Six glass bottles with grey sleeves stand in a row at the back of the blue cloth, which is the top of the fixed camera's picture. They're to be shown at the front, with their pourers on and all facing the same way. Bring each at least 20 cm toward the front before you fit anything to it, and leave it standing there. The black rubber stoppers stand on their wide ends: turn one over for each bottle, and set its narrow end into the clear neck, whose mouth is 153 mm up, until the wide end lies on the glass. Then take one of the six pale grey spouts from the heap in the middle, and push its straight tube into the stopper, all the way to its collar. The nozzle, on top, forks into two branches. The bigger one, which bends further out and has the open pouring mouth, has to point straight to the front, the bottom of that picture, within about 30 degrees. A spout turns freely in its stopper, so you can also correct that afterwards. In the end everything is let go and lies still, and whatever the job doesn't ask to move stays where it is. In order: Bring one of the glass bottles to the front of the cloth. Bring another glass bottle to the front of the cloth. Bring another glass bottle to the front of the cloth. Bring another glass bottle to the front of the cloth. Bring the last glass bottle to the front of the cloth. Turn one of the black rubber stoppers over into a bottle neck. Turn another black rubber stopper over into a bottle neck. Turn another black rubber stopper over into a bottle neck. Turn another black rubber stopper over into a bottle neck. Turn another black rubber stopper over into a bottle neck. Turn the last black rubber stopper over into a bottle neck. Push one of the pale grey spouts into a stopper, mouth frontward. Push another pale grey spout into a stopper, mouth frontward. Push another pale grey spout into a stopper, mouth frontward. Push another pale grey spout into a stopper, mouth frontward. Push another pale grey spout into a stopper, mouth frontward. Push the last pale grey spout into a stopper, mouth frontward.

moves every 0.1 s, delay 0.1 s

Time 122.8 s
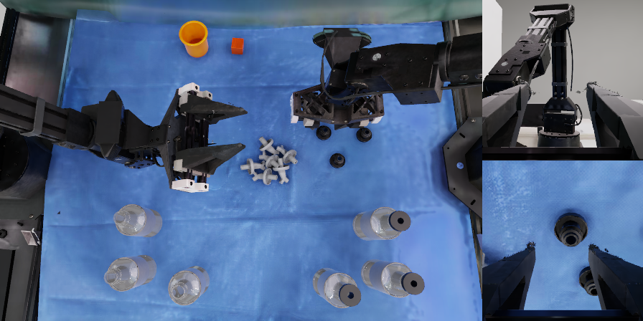C576 R536660309497600500600503501039 L498603288585447500499499400042

R507518496499500497500
R507517497499500497500
R507516496499500497500
R507516496499500497500
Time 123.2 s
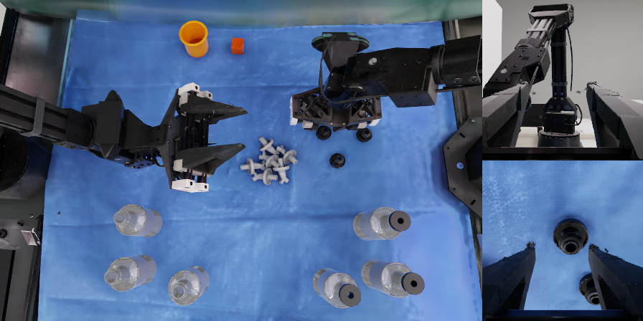C576 R536662309497600500600503500039 L498603288585447500499499400042

R507515496499499497500
R508513496499499497500
R507511497499500497500
R507509496499500497500
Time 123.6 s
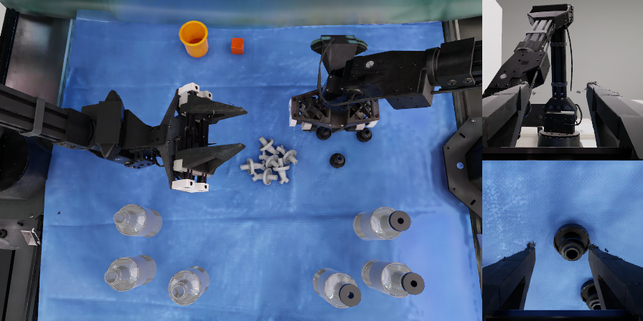C576 R536664309497600500600503500039 L498603288585447500499499400042

R507509496499499497500
R507508496499499497500
R507508496499499497500
R506506497
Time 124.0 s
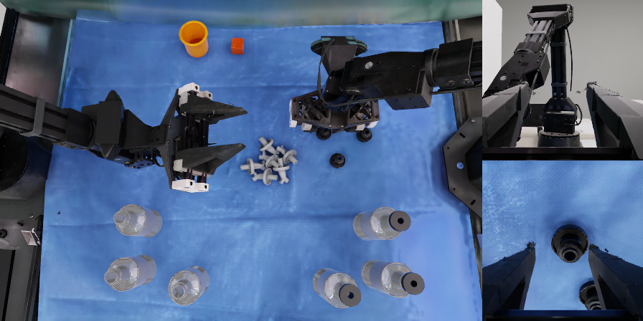C576 R537665309499600499600501500039 L498603288585447500499499400042

R503504498
R501502498
hold
hold
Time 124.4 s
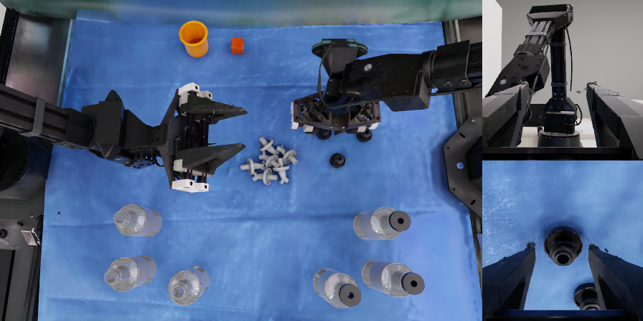C576 R537666308500600499600500500039 L498603288585447500499499400042

R500500499500500500461
R500500499500500500461
R500500500500500500475
R500500500500500500487
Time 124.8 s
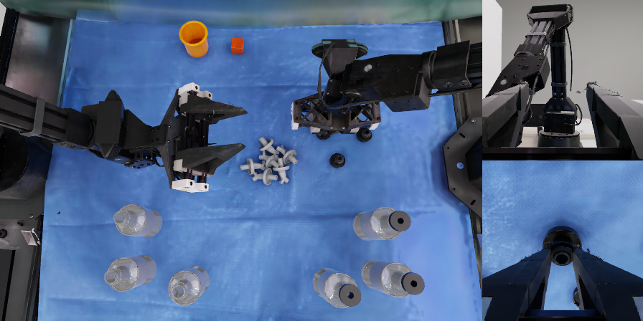C576 R537666308500600499600500500014 L498603288585447500499499400042

R500500500500500500487
R500500500500500500487
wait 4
R499494500
R498487501
R497473500501500502490
R493458500502500506490
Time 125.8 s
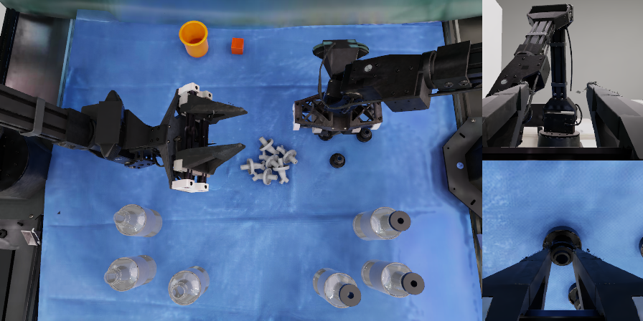C576 R539664308502600498600498500013 L498603288585447500499499400042

R487456498504499513490
R485462497506500518490
R484469495506500521490
R485474493506499522490
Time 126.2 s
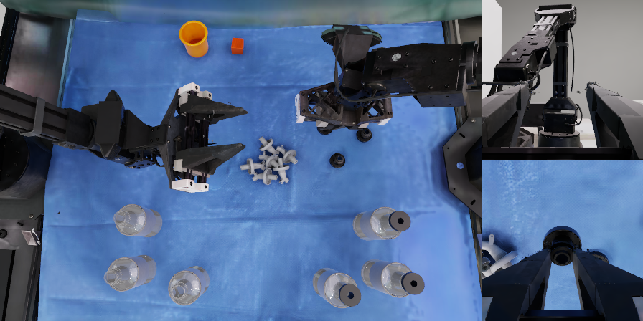C576 R534651306482598504598518502013 L498603288585447500499499400042

R484475494506499523490
R484475493505499524490
R484475493504500524490
R484474493504500524490
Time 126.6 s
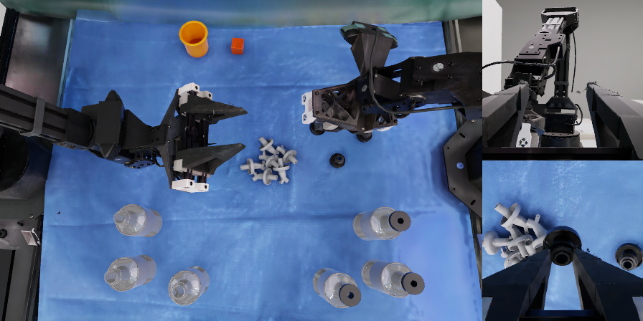C576 R530644304459591508591541504013 L498603288585447500499499400042

R483474492503499524490
R483473491503499524490
R483472491502499524490
R482471491502498524490
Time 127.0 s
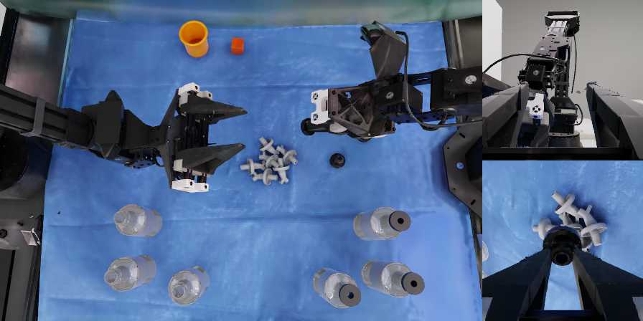C576 R525636300435576510576564505013 L498603288585447500499499400042

R482471491501498523490
R482471490500499524490
R482470490499499524490
R482470490499498524490
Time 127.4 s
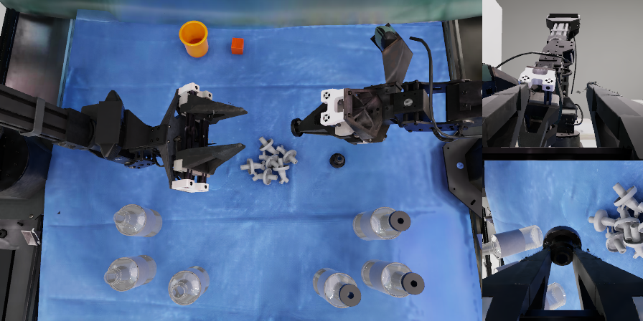C576 R519627297417555509556583506013 L498603288585447500499499400042

R482469490499498524490
R482468490499497523490
R482470489498497523490
R482471489498496523490
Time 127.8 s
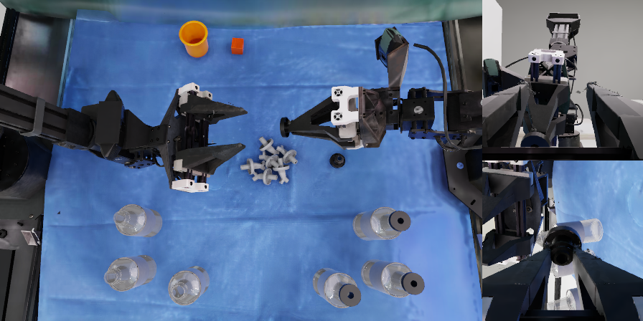C576 R513617294405531506531595504013 L498603288585447500499499400042

R482471488498496522490
R482471488497496522490
R485476490498496518490
R488478493498497514490
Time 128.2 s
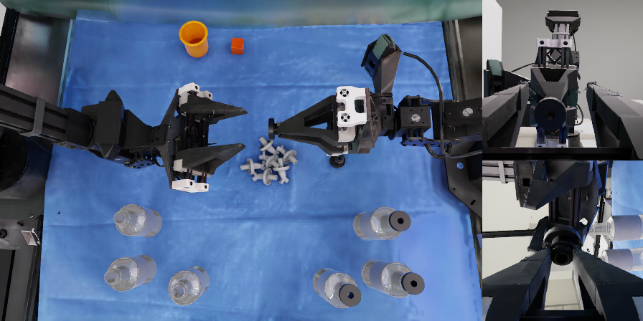C576 R508609290400508501508600501013 L498603288585447500499499400042

R492484497499499509490
R494488498500499505490
R495492499501500503490
R495492500
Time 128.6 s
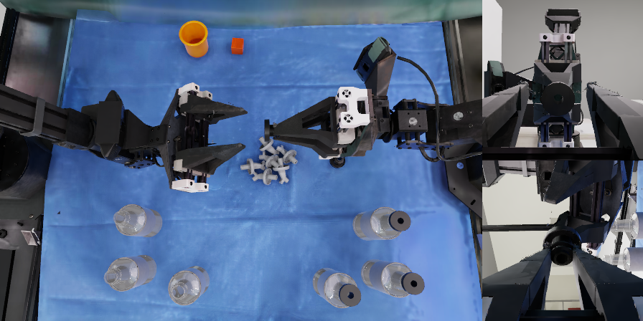C576 R507607289400502500502600500013 L498603288585447500499499400042

R496493500
R496492501
R497494501
R498496501
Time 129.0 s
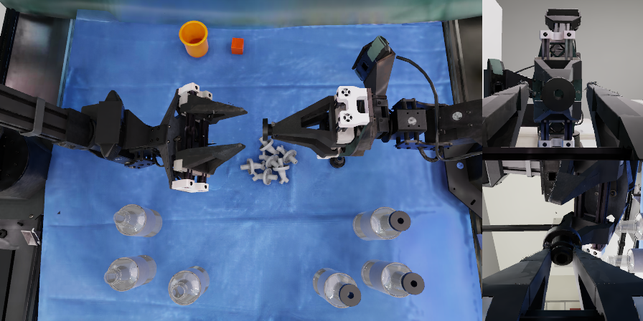C576 R506606289400501500501600500013 L498603288585447500499499400042

R499499501
R499499500
R500499500
L506499499
L512499499
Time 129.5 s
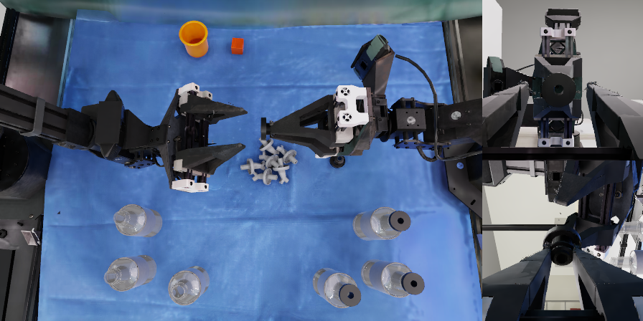C576 R506605289400500500500600501013 L498603288585447500499499400042

L515498500
L515498500
L513498500
L512498500
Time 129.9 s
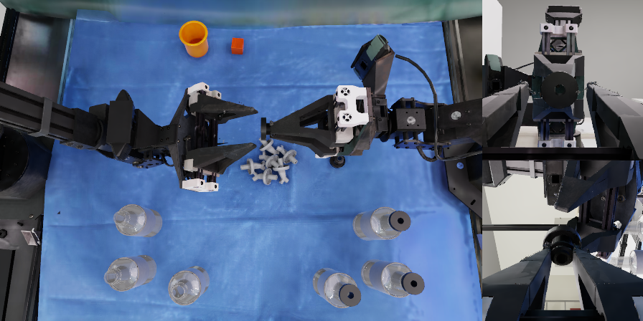C576 R506605289400500500500600501013 L503603288585448500499499400042

L511498500
L509497500
L508497500
L508497500
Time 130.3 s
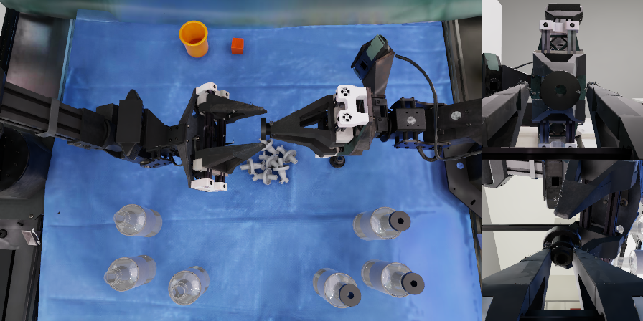C576 R506605289400500500500600501013 L505603288585448500499499400042

L506498500
L504498500
L502497499501500499460
L502497499501500499460
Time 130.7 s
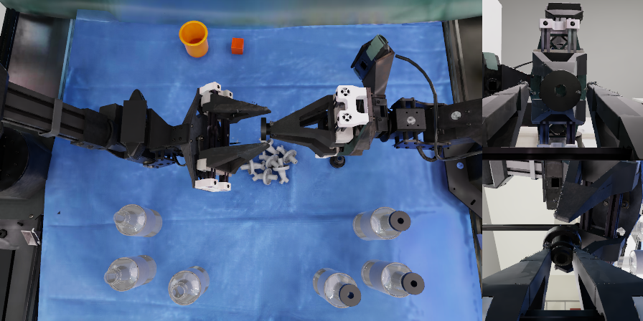C576 R506605289400500500500600501013 L506603288585448500499499400027

L502498500500500499472
L502497500500500499474
L502497500500500499474
L502497500500500499474
L502497500
L502497500
L502497500
L502498500
L502498500
L502498500
L502498500
L502498500
R500501500499500500525 L502498500
R500501500499500500525 L502498500
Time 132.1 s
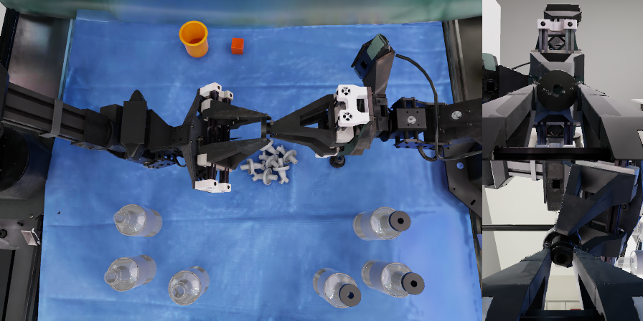C576 R506605289400500500500600501017 L506603288585447500499499400026

R500501500500500500520 L501498500
hold
hold
hold
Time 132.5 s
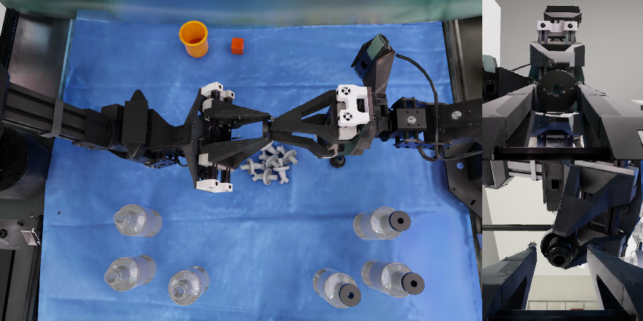C576 R506605289400500500500600501037 L507603288585447500499499400026

hold
R501501500
R503501500
R515503501500500498500 L491500499500500501490
R526505502501500497500 L483500498500500502490
R532512506502502491500 L475499494501501507490
R533520510503504486500 L470496489501502512490
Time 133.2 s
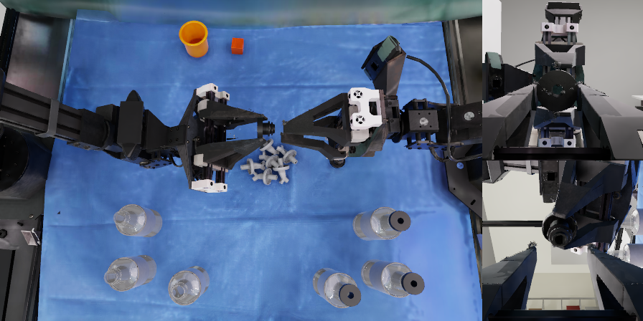C576 R513607289400504499504600502037 L503604288587451500499499400026

R531527512505505481500 L471497482501504517490
R529531514505505479500 L472500478502505520490
R528532514505504477500 L472503476502506521490
R528533515504504477500 L472505475503506521490
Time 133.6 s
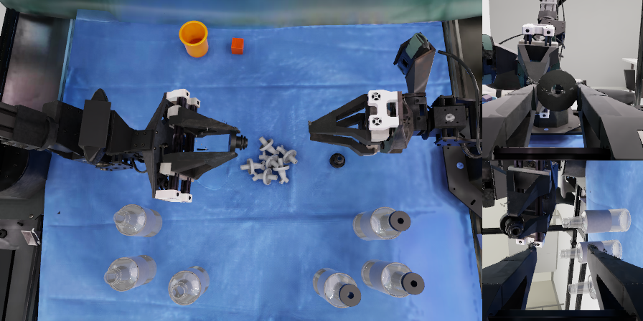C576 R524618293405531505531595507037 L493603280596474494493499400026

R527533514504504477500 L471506473503507521490
R527533514504503477500 L470507473504508521490
R526532512502503476500 L469508473504509520490
R526531512501503476500 L469509473505509520490
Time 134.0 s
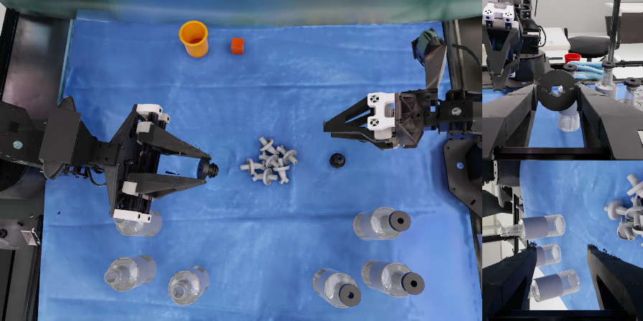C576 R532628296415552509553584509037 L484604272599495486485500401026

R525529512501502476500 L470510472505510520490
R523525512501502477500 L470510472505510520490
R521523512499502478500 L471511474506510519490
R519523511499502477500 L472510473506511519490
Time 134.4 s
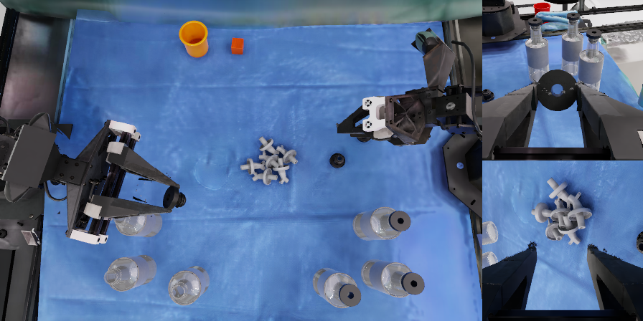C576 R542639300437576511577563509037 L472609261593523473472500404026

R518522511497502477500 L475507475507511519490
R518521510497502477500 L476505475507510518490
R518520510496502478500 L477504477508510518490
R518519509496502478500 L478505477508510518490
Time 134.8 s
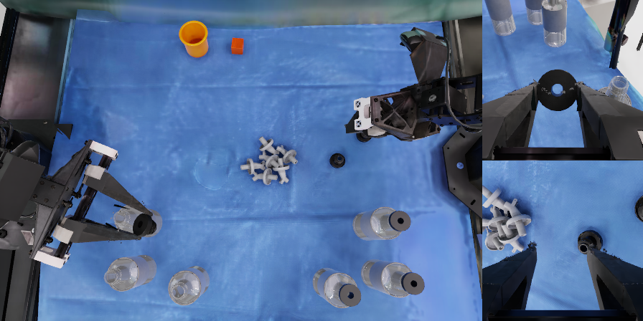C576 R548647303457590510590542507037 L464612254583544466462500407026

R517518509495503478500 L480505479509510518490
R517517509494503478500 L481505479509510518490
R516516509494502478500 L482504480510510518490
R516516508493502479500 L482506480511510518490
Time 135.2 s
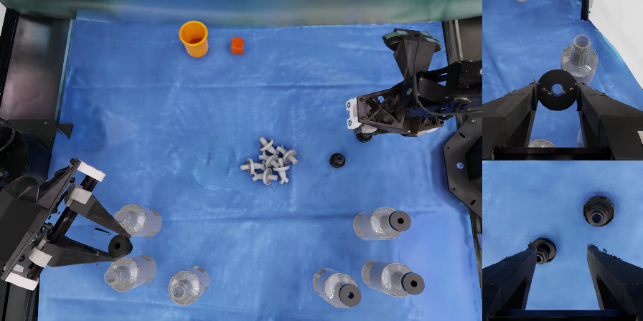C576 R554653305483598505599517503037 L457614248567564463452500412026

R512512506494502483500 L482505481511510517490
R508508505495502488500 L485505483511509516490
R503503503497501493500 L491503488508506511490
R501500502499501497500 L494505491506504508490
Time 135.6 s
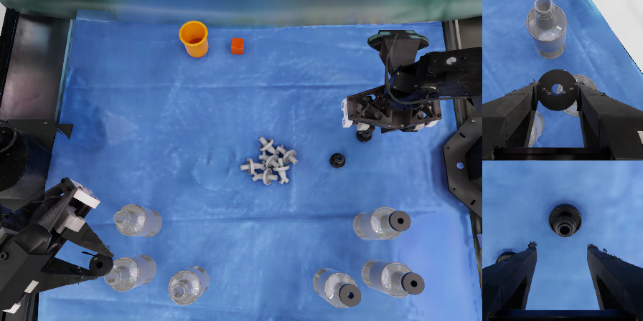C576 R558657306499600499600501502037 L450616242549580466443500418026

R500498502 L496506492504503506490
R500498502 L497506492504503505490
R500498502 L498506493503503504490
R500498502 L500506494502502502490
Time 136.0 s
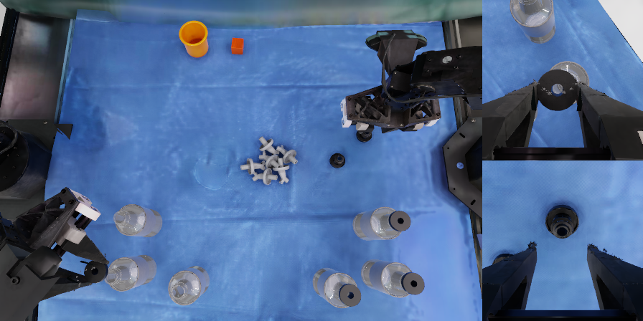C576 R558657306500600499600500502037 L448619241543585468440500420026

R499498502 L501507495
L501507495
L501507497501500501490
L501506498
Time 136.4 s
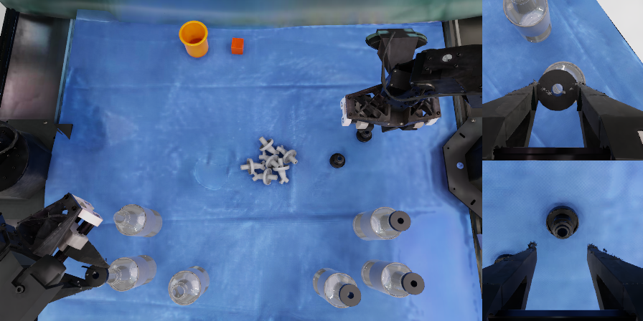C576 R558657307500600499600500501037 L449620239542585468440500420026

L500505499
L500504499
L500504499
L500504499
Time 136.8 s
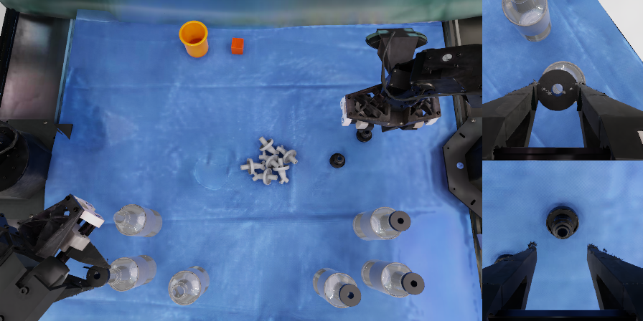C576 R558657307500600499600500501037 L449621239542585469440500420026

L500503499
hold
hold
hold
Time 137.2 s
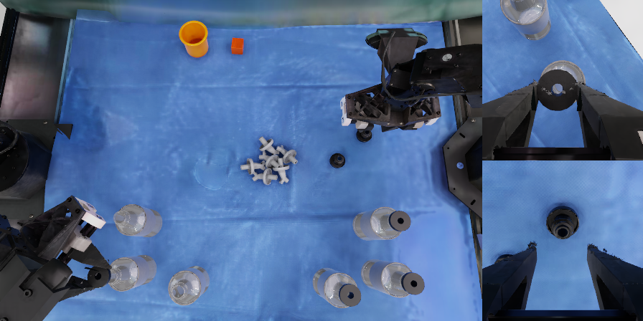C576 R558657307500600499600500501037 L449622239541586469440500420026

R500503500 L500502499
R500506500 L499506499
R500509499 L499507498
R502511499 L499508498
R504512499 L499508498
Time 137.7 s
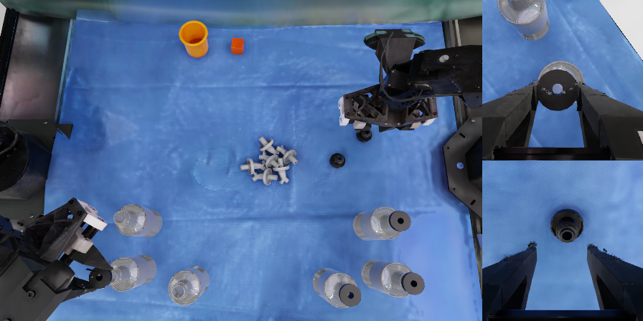C576 R557658307499600500600501501037 L449623238541586469440500420026

R505512498 L499508498
R506511498 L499508499
R506509498 L500509500
R506509498 L500509501
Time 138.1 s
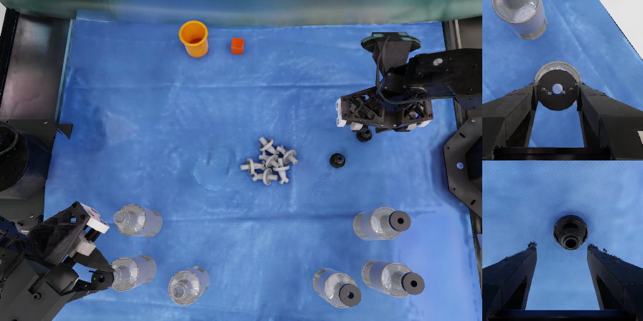C576 R556661307498600500600502501037 L448626238541586469440500420026

R506508498 L500509501
R506508498 L500509501
R506509498 L500509501
R506509498 L500509501
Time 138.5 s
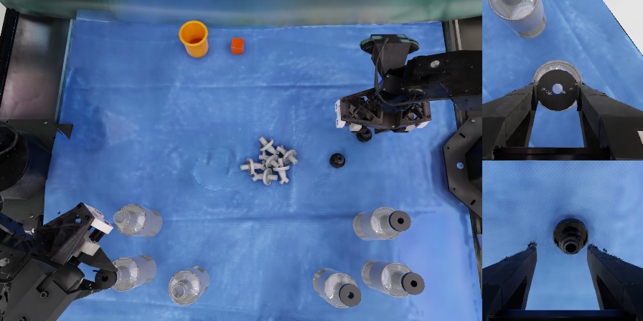C576 R556662307498600500600502501037 L448629238541586469440500420026

R506508498 L500509501
R506508498 L500509501
R506507498 L500507501
R507508498 L500504501
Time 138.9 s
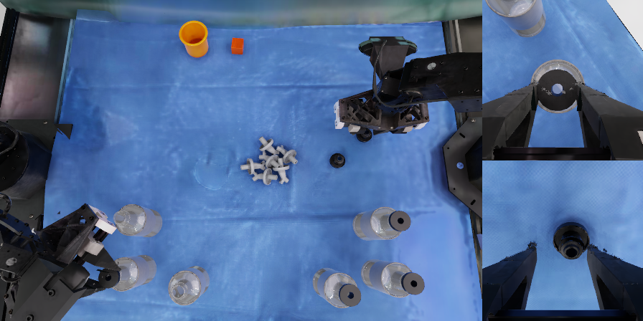C576 R556664307498600500600502501037 L448632238541586469440500420026

R506510497
R506508497 L499502502
R506506497 L499502502
R506504497 L500501502
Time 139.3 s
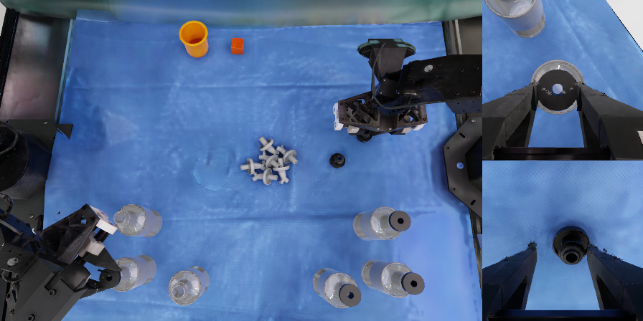C576 R556665307498600500600502501037 L448632238541585469440500420026

R507504497 L500501502
R507504497
R507504497
R504503498
R503502499
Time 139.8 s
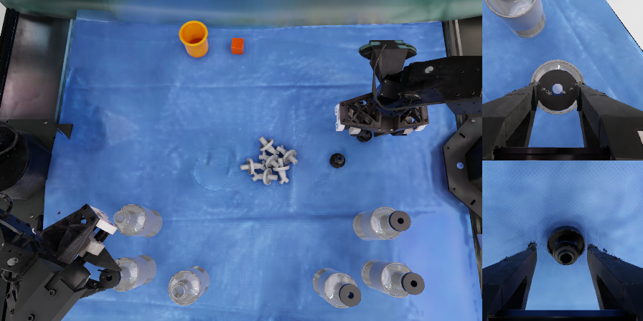C576 R558666307500600499600500501037 L448632238541585469440500420026

hold
hold
R500500500500500500463 L499500501500501500517
R499500500500500500463 L500498501500501500517
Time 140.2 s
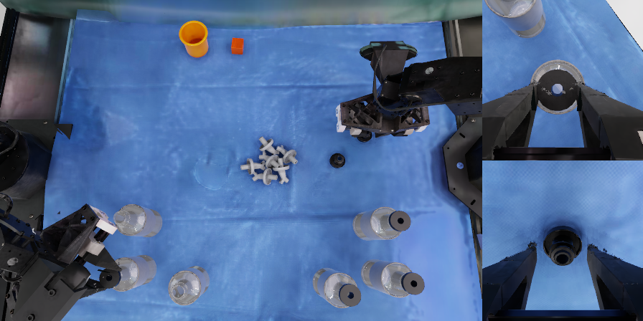C576 R558666307500600499600500501024 L448632238541586469439500420028

R499500500500500500476 L500497501500500500515
R500500500500500500487 L502494500
R500500500500500500487 L502483501498499498500
R500500500500500500487 L502472503497499496500
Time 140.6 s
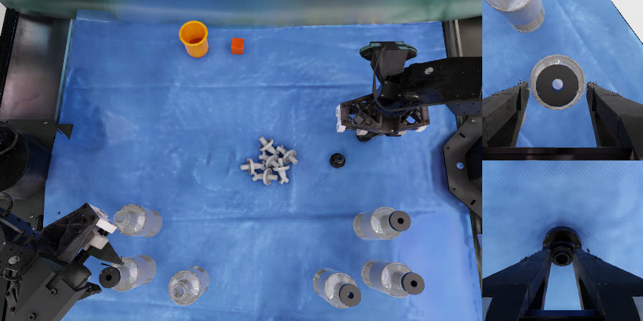C576 R558666307500600499600500501014 L447631239540586470439500421042

R499493500 L508466506493496491500
R498487501 L513467509490494487500
R496473500501500503490 L517473512488493484500
R491461500502500506490 L518480514488492483500
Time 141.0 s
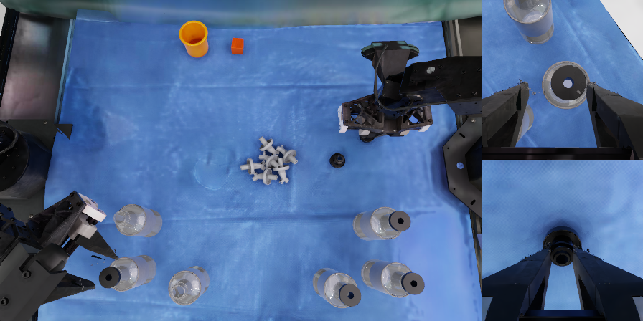C576 R559664306502600499600498501014 L450623242551578465443500418042

R491467501502500506490 L514487509491494487500
R486473499504499511490 L515486509491494486500
R482476496505498516490 L517485512490493484500
R478476494507498520490 L522482517489491481500
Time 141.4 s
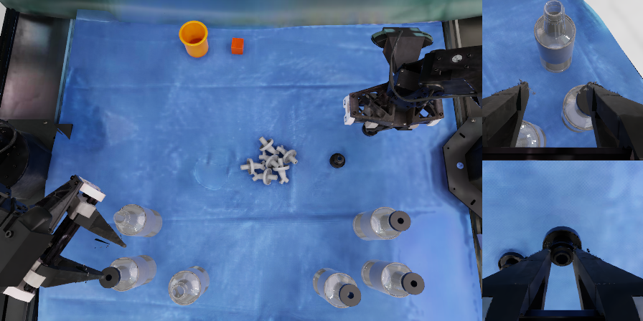C576 R555653306487599503599513501014 L455619247568562461451500413042

R478479492507498521490 L523482518489490480500
R477479492506497522490 L524483520490490480500
R476478492506497523490 L525482519491491480500
R476478492505498523490 L526483522491490480500
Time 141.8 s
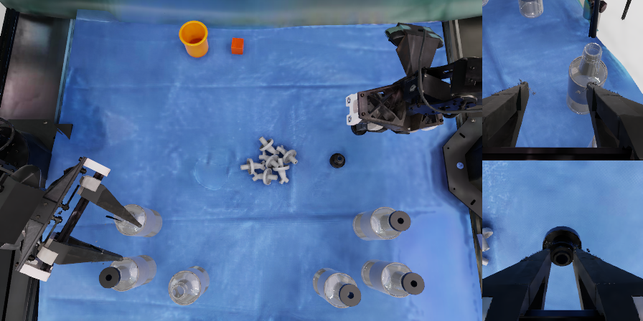C576 R549647304465593509594535504014 L462615253583543464460500408042

R475477491504498523490 L527483523491490480500
R474476491503497523490 L528485525493489480500
R474475491503497524490 L529485526494489479500
R472473490502498524490 L529485527494489479500
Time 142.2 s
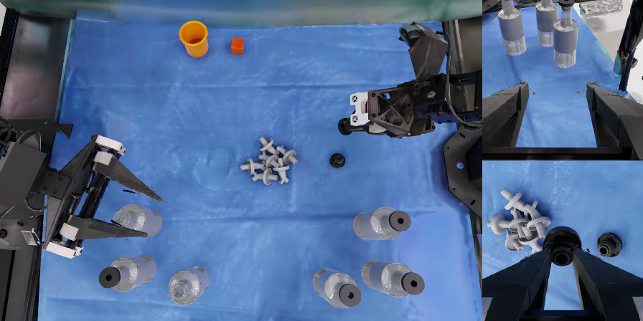C576 R540639302441580512581559508013 L471610261594520472472499404042

R472472489501498524490 L530485529494489479500
R470471488501497523490 L530486530495490479500
R470471488500497524490 L530487529496490479500
R469469488499497524490 L530486528497491478500
